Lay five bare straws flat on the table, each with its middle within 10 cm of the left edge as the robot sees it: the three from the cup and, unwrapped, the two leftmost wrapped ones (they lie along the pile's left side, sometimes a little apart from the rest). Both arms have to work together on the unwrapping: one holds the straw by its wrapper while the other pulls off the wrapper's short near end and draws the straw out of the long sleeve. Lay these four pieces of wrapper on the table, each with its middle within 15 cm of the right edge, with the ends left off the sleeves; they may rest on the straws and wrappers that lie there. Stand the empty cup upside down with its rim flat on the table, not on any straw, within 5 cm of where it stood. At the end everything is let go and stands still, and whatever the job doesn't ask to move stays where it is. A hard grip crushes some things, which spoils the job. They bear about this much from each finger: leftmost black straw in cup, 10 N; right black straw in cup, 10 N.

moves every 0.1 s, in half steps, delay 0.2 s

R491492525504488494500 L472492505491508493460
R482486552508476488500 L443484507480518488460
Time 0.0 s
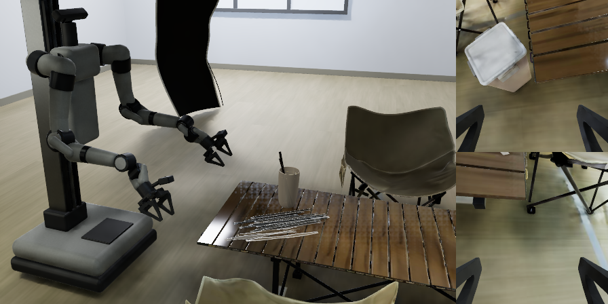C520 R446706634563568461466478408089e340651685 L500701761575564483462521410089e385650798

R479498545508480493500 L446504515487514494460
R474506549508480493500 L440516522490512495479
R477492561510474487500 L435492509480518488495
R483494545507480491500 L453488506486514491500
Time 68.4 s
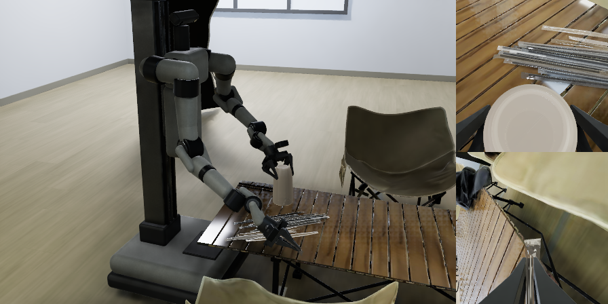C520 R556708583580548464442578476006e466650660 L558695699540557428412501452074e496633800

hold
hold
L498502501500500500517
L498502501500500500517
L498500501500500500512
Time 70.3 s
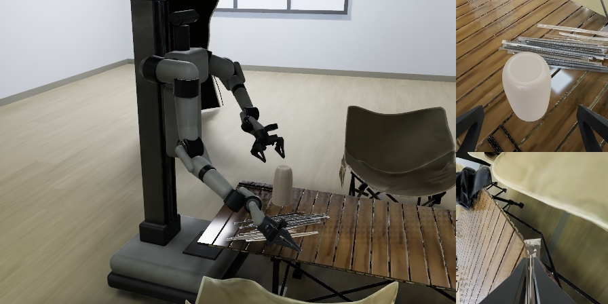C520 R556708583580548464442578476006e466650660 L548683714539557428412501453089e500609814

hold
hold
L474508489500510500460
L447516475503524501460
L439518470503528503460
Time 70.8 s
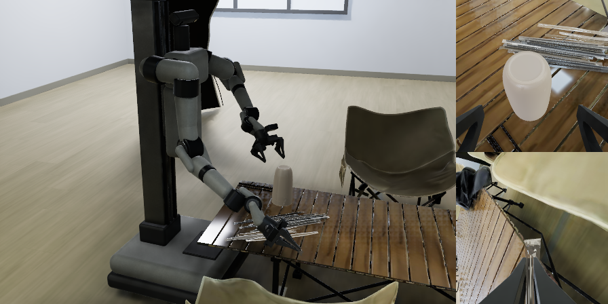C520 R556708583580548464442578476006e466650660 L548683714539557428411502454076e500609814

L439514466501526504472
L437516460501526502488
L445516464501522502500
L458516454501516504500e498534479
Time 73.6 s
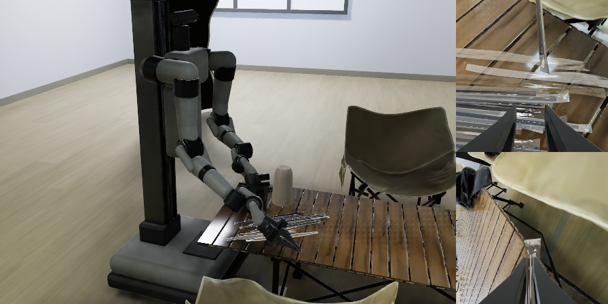C520 R556708583580548464442578476006e466650660 L532708648526570433407500463026e491653756

L497504482
L500504483502500499500
L502502482
L502498484
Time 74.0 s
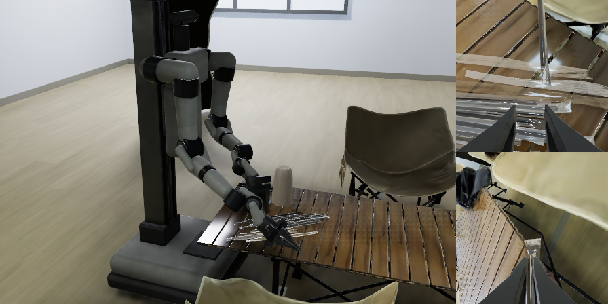C520 R556708583580548464442578476006e466650660 L532710644527570434408500462026e489654751

L502498493e490502491
Le490504495
hold
L499496496
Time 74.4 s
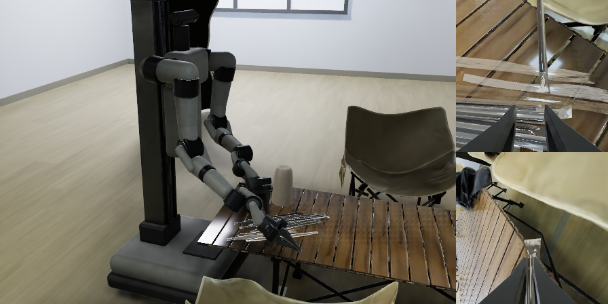C520 R556708583580548464442578476006e466650660 L533710643528571435408501461026e488654749

L500496496
L500496496
L500498496
L501498497
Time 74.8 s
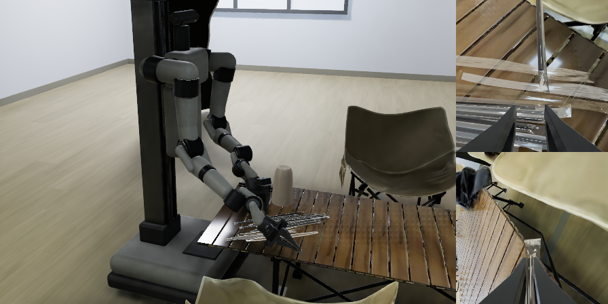C520 R556708583580548464442578476006e466650660 L533710643528571435408500461026e487654748

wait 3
L507500469500498500500
L513500441
L512494442
L519486454
L522492463
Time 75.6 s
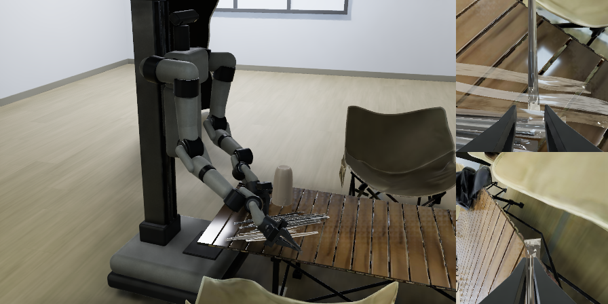C520 R556708583580548464442578476006e466650660 L532712637526572436408499461026e488654742

L513496478499498498480
L507494491499498498480
L504498499499500498491
hold
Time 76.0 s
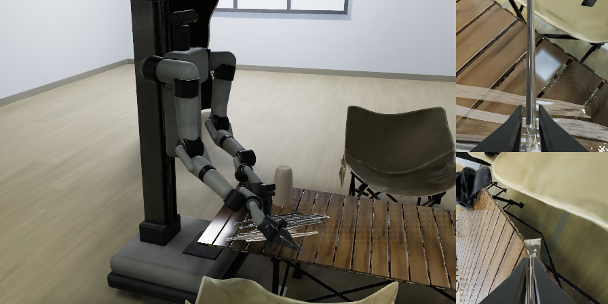C520 R556708583580548464442578476006e466650660 L535710631527571435408499460011e490652736

hold
L504498499
L493498505499496498506
L484498508499492498500
L482500520500492500500e463514515
L481500529e467514526
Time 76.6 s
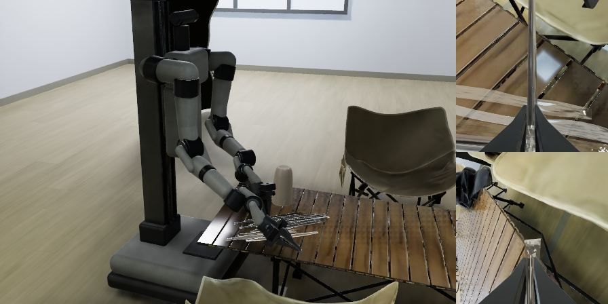C520 R556708583580548464442578476006e466650660 L535710631529571435409499459007e489652736

L480500536
L478506543
L480506542
Re501500497 L485508527e494504528
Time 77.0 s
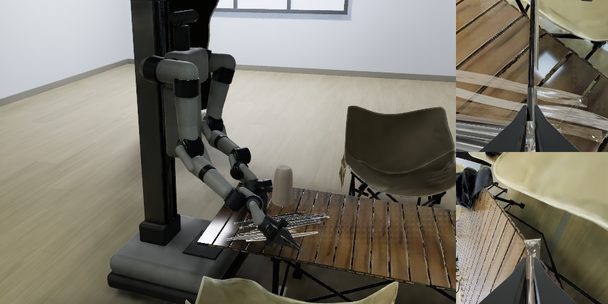C520 R557708583580547464443578476006e466650660 L532708637532570436410500456007e483655741

L485506523
L484502525
Re501500497 L488504520e497502520
L489506517
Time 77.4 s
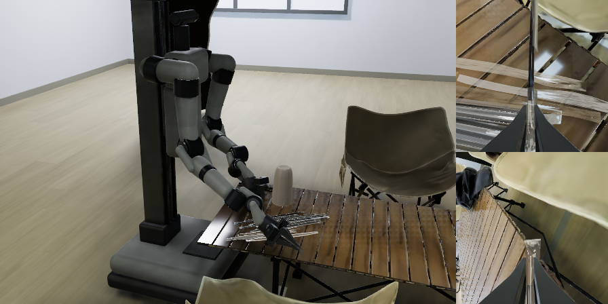C520 R557708584580547464443578476006e466650660 L530708642531570435410500457007e482656747

L489502517
L490504519
L489504517
L486506518
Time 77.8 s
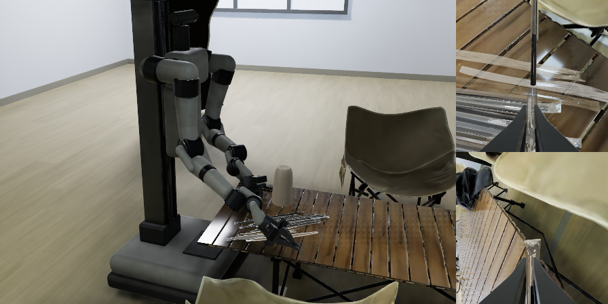C520 R557708583580547464443578476006e466650660 L529708644531570435410500456007e481656750

L486504518
L485506517
L489506511
L491504506
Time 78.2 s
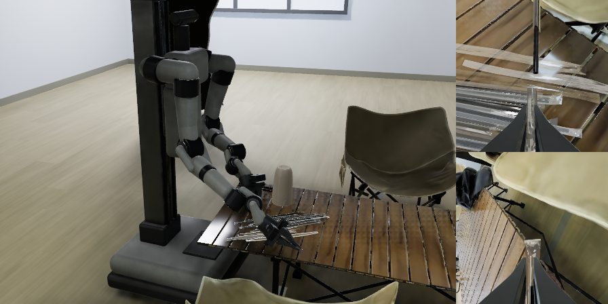C520 R556708583580548464443578476006e466650660 L528708647532570435410500456007e480656753

L494502502
L494502502
L494504502
L494504502
L494504502
L493504503
L494504502
L494504502
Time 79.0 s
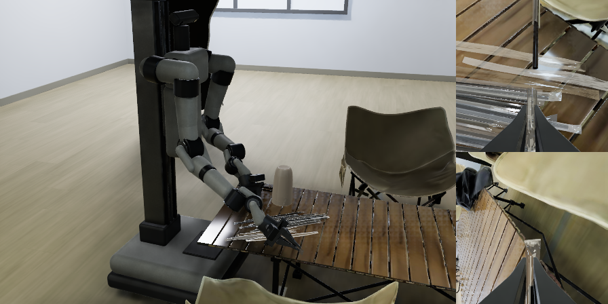C520 R556708583580548464443578476006e466650660 L528709648531570436410500456007e480656753

L494502502
L494502502
L494504502
L494504502
L494504502
L494502502
L494502502
L496504501
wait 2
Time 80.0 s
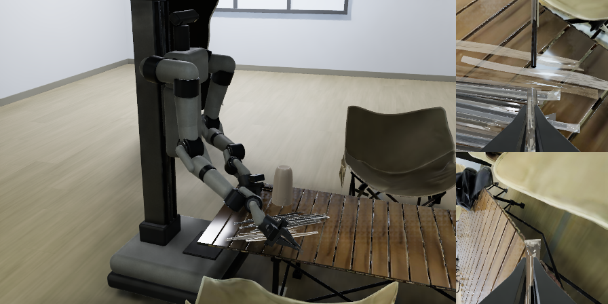C520 R556708583580548464443578476006e466650660 L527709648531570436410500456007e480656753

hold
L480514482502514499500
L459526462504528500500
L465522466503524501500
L484512463499520498500
L472520455501528497500
L476530466502522499500
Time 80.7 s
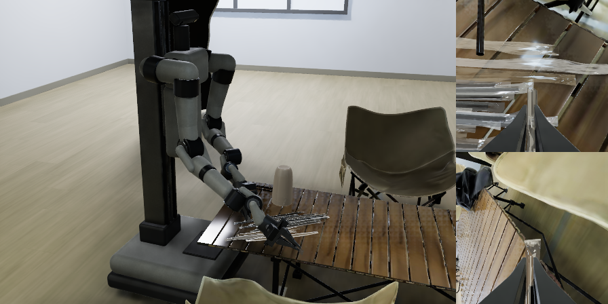C520 R556708583580547464443578476006e466650660 L519715643520573434404499471007e483655751

L493524481499510498500
L503512490499502498516
L507502495499500498516
L508494493497500499511
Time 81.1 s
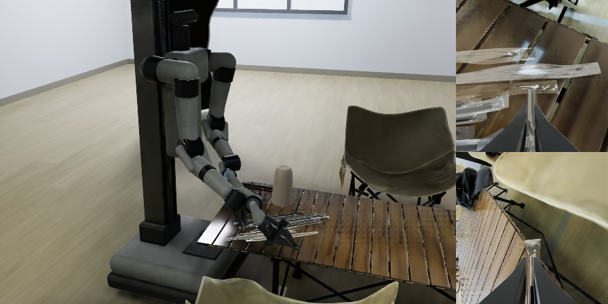C520 R556708583580547464443578476006e466650660 L514722639513574434402499480011e486654748

L507494495
L505496496
L505496496
L505496496
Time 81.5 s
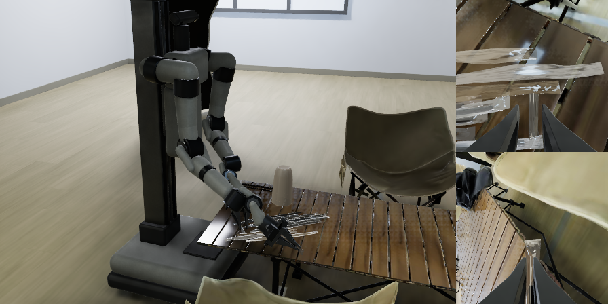C520 R556708583580547464443578476006e466650660 L514721639513573433402499480021e486654747

L510470498
L513446501499496498500
L532446505497488499500
L535472512497484499500
L536490520499484498500
L519498516500490500500
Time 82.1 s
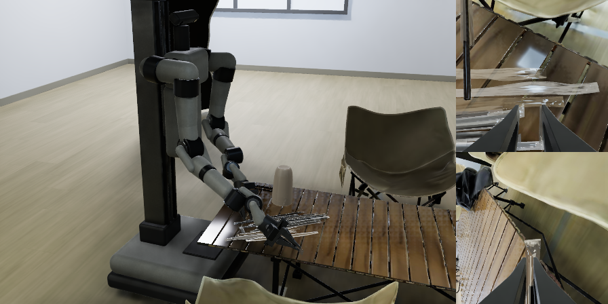C520 R556708583580547464443578476006e466650660 L520710638519571432403500474021e486654748

L514494508501492502500
L518492508500490500500
L523492508497490499500
L517492504498492501500
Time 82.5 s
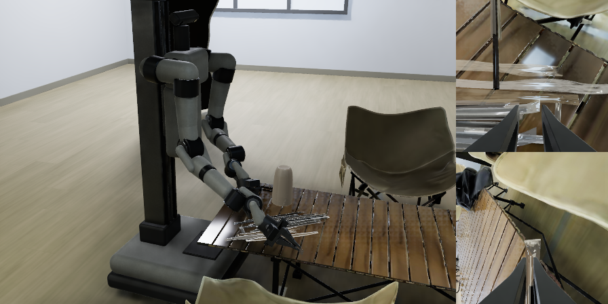C520 R556708583580547464443578476006e466650660 L524710641524571434406501467021e485655749

L515492505498492501500
L517490504498492501500
L517492504498494501500
L515494505500494500500
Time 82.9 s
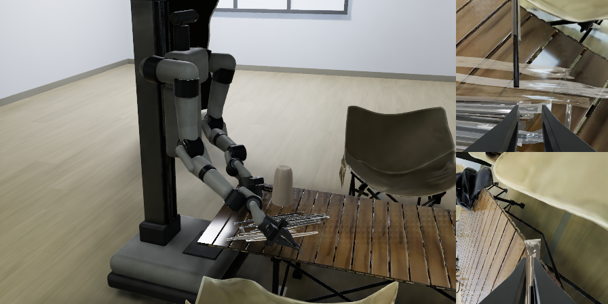C520 R556708583580547464443578476006e466650660 L526709642526571434407500463021e484655749

L510496503e483504496
Le483504496
hold
L503494497
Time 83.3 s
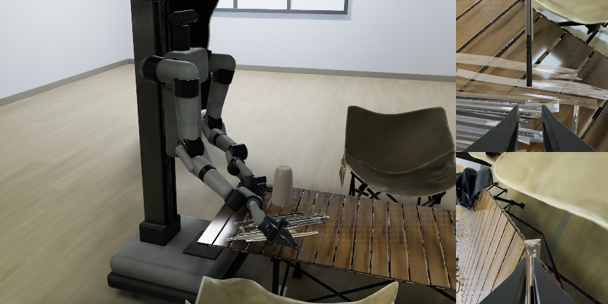C520 R556708583580547464443578476006e466650660 L528709644529571436408500460021e482656749

L505494496
L503496497
L503496497
L503496497
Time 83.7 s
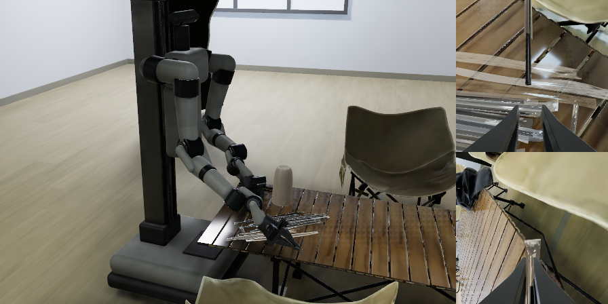C520 R556708583580547464443578476006e466650660 L528709643529571436409500460021e482656749

L503496497
L503496497
L503496497
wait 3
L511502485
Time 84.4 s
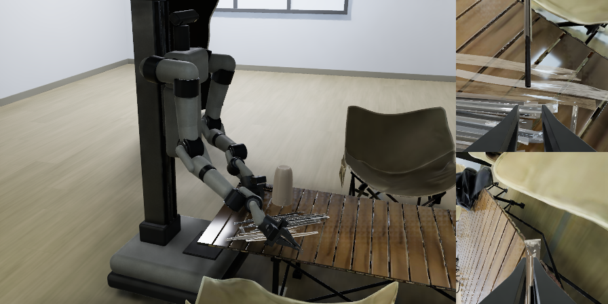C520 R556708583580548464443578476006e466650660 L528708643529571435408500460021e482656748

L522506468
L523506461
L525498460
L521496466
L514498471
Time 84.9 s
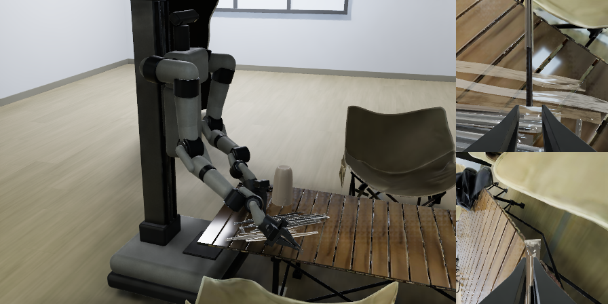C520 R556708583580547464443578476006e466650660 L532710637528571436409500459021e484655742

R500500500500500500508 L509498484499500498485
L504496494497500499485
L502500499499500498494
hold
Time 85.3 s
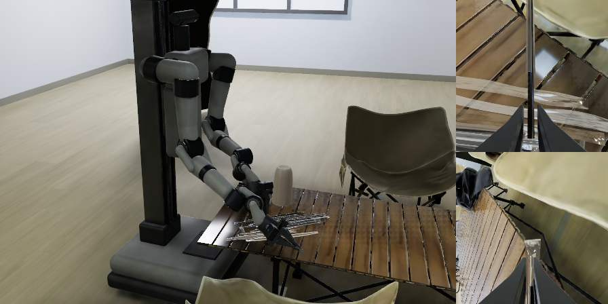C520 R556708583580547464443578476006e466650660 L533710633528571436409499459008e485654738

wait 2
L494502517
L487504537
L476504559
R499500496 L461520575
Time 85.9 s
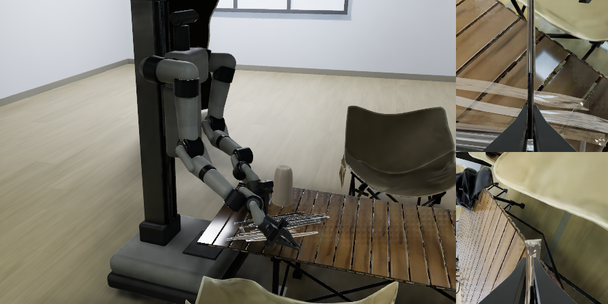C520 R557708584580548464443578476007e466650660 L534708634530569434409500459004e485654740

R493494481 L462532567507502506500
R497480469493504498500 L459538572508500505500
R497478469493504498500 L457526577508500503500
R499478470493504498500 L461528571508500505500
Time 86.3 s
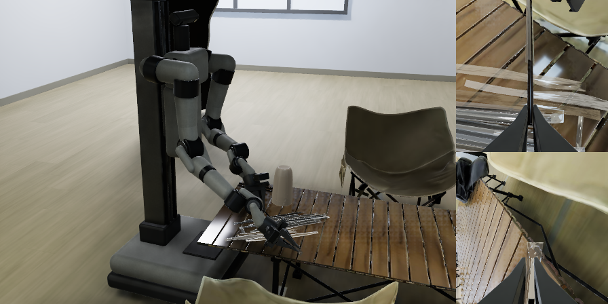C520 R557712588580550467442578477007e466651660 L531706644530567432409501460005e481656752

R499480475495504498500 L459530572508500505500
R502492493 L464508568
R499496496 L472504556
R499498496 L468514560e467492554
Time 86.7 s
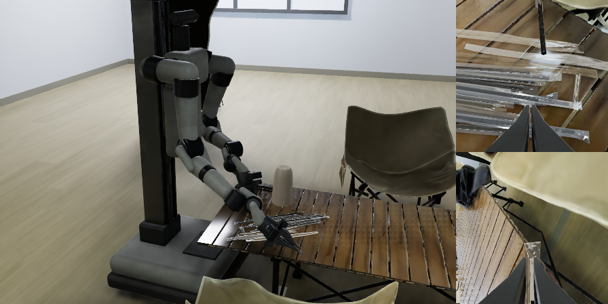C520 R556709584580548464442578476006e466650660 L524708657530569434409501459002e476656763

R499498496 L469506559e465490554
L472506556
L479510534
L485506527
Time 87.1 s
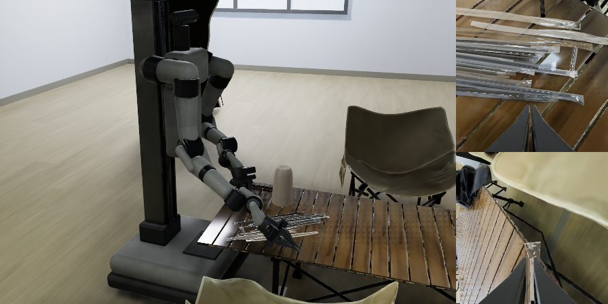C520 R556709584580548464442578476006e466650659 L519709668530570435409500459002e471655772

L486500525
L486504529
L484506525
L486504520
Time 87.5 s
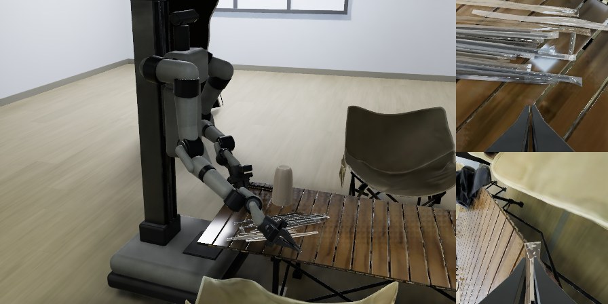C520 R556709584580548464442578476006e466650659 L517709672530570435409501459002e469653777

L487502516
L489502517
L489502517
L492502518
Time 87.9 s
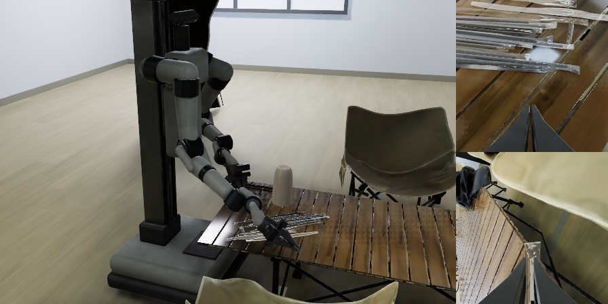C520 R556709583580548464442578476006e466650660 L515710676529570435408501460002e468652781

L492504512
L496502506
hold
hold
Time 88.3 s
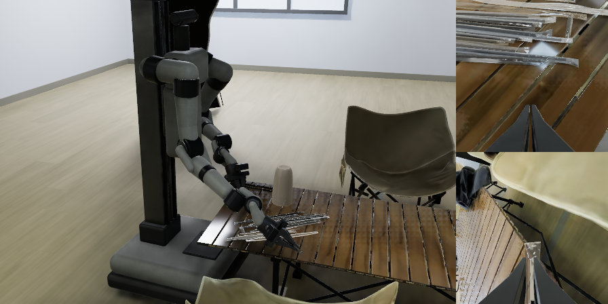C520 R556709583580548464442578476006e466650660 L514710678529571435408501460002e467651783

hold
hold
hold
hold
hold
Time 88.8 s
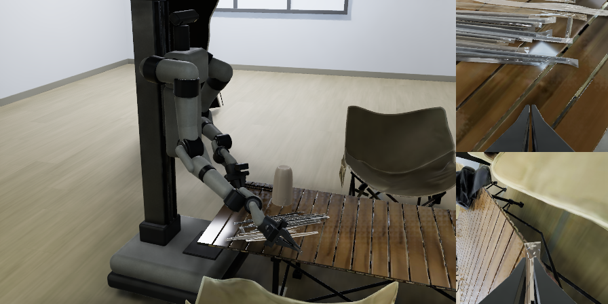C520 R556709583580548464442578476006e466650660 L514710678529570435409500460002e468651783

L505502490e510504492
L518506459496496501500e532514466
L534504418496494501500e563522430
L548484380496494500500e586520400
L552466368e595510390
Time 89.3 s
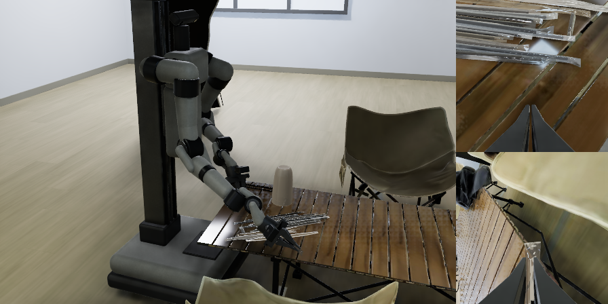C520 R556709583580548464442578476006e466650660 L515713675529572436409499458002e472652779

L546464387500500494500e584498403
L528470424502502493500e558492434
L514482464e527494470
L504494488
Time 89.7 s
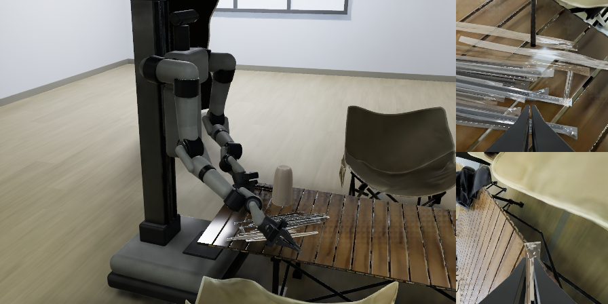C520 R556709583580548464442578476006e466650660 L523708653531570436410499456002e486654762

L497504499
L496502500
hold
hold
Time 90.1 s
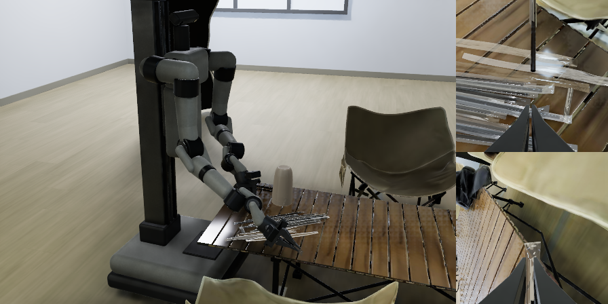C520 R556709583580548464442578476006e466650660 L524707650532570436410501456002e490653758

L497502497
L497502497
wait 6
L504500488500500500521
L509502475500502500521
L513498463498502501512
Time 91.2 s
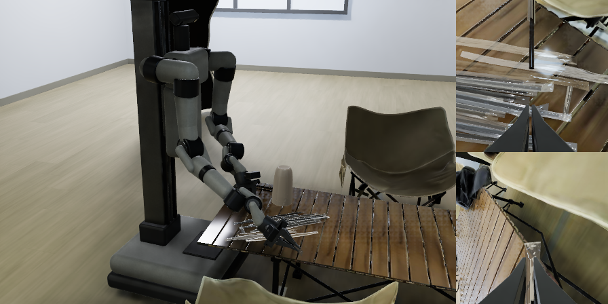C520 R556709583580548464442578476006e466650660 L523708650531571437410501456010e489653757

L520492458e476508456
L521492460e467510455
L513496467
L505498470
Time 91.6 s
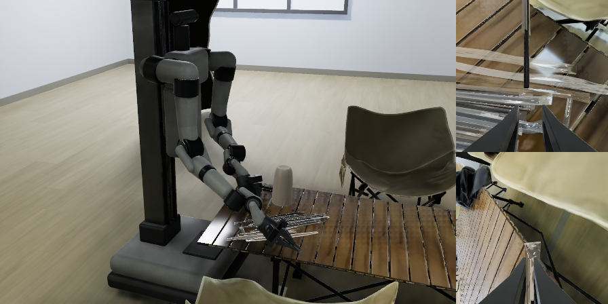C520 R556709583580548464442578476006e466650660 L528708643532570436410501457022e488654751

L508498482
L509496486e479504480
L509494484e474506478
L504498483
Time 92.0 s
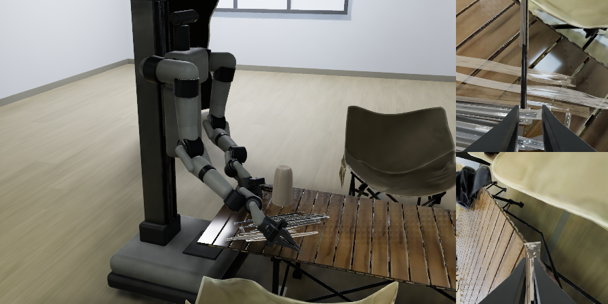C520 R556709583580548464442578476006e466650660 L528708639531571436409501458022e486654746

L508496482
L511496483
L509496486e493500481
L509494490e490500487
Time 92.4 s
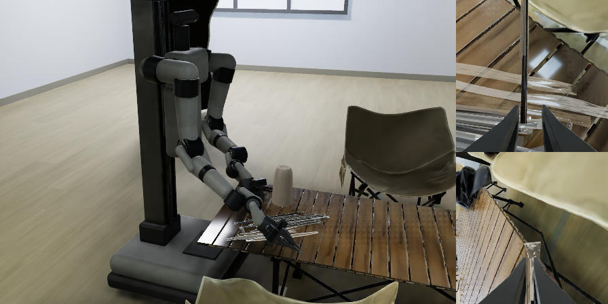C520 R556709583580548464442578476006e466650660 L528709637530571436410500457022e484655743

L506494493
hold
L501498497
L503498497
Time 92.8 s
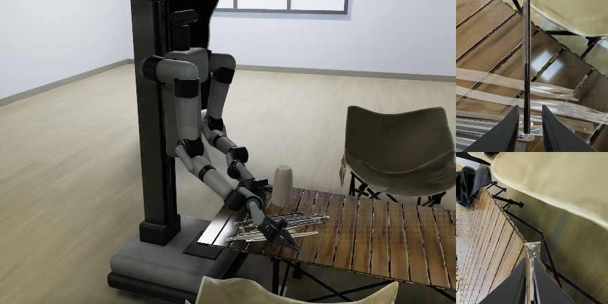C520 R556709583580548464442578476006e466650660 L529708636531571436410501457022e483654741

L503498497
hold
L501496497
L501496497
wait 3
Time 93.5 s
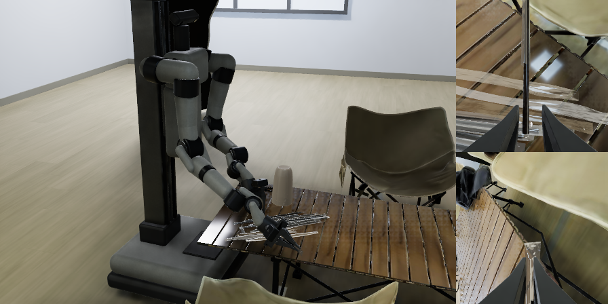C520 R556709583580548464442578476006e467650660 L529708636530571436409500457022e484654741

R512500508 L516500507500500500507
R524500517 L527504515500498500507
R531500524 L537506522
R535500529 L537502522
R529504525 L533506524
R523506521 L527504520
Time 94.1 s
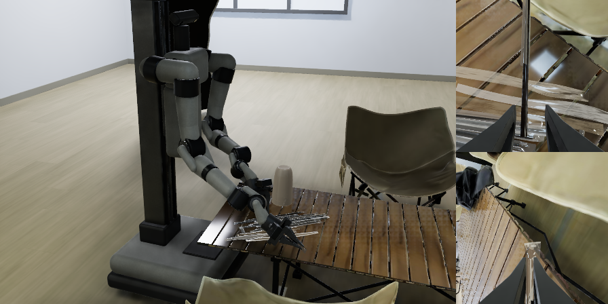C520 R560708586580547463443578476006e468650661 L533709638531571436410500456028e484654742

R520504518 L520504514
R513502512 L512500508
R513502510 L512500508
R513504510 L513502510
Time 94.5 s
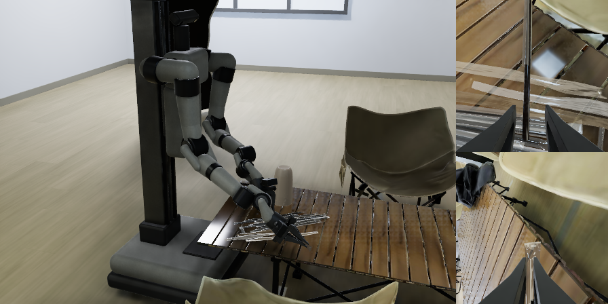C520 R564708589580547463443579476006e470650662 L538709641531571437410500456028e486654744

R515504516 L517502511
R517502515 L517502511
R515502511 L514502509
R510502509 L510502509
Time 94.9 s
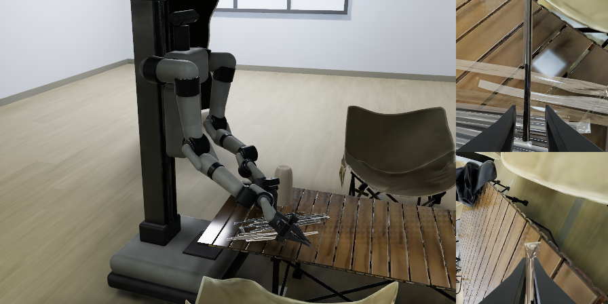C520 R566708590580547463443579476006e471649662 L540710642531571437410500457028e487654745

R505502507 L504500505
R501502504e509498507
R502504506e509498507
R504502505
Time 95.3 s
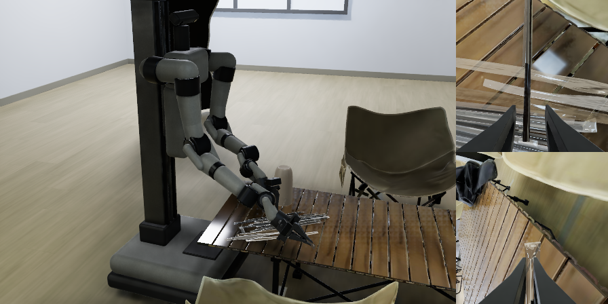C520 R567709591580548463442578476006e472649663 L542710643531571437410501456028e488654745

R506498504
R505498502
R503500503
R503500503
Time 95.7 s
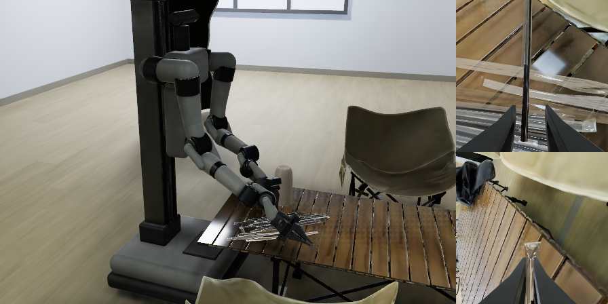C520 R567709591579548462442578477006e473649664 L542710643531571436410500457028e488654745

R503500503
R503500503
R503500503
R503500503
R501502504
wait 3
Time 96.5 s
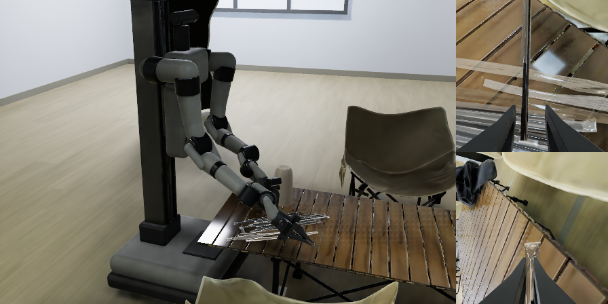C520 R568708591580548463442578476006e473649663 L542710643531571436410500457028e488654746

hold
L503502501500500500489
L504502500500502500489
L505504502500502500494
L505502502
L501504502500500500490
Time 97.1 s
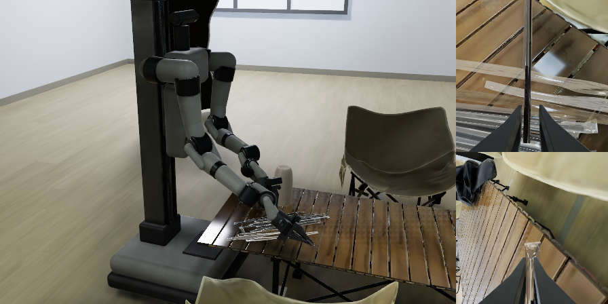C520 R568708592580548463442578476006e473649663 L543709643531570436410500457016e489654746

L498504501503502501490
L498504501
hold
hold
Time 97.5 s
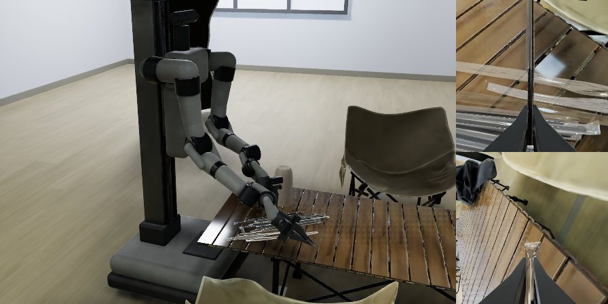C520 R568708592580548463442578476006e473649664 L543709643530570435409500458004e489654746

hold
L495504508
L490504519
L487506527
R500496496 L486506529
R496496491 L481512533
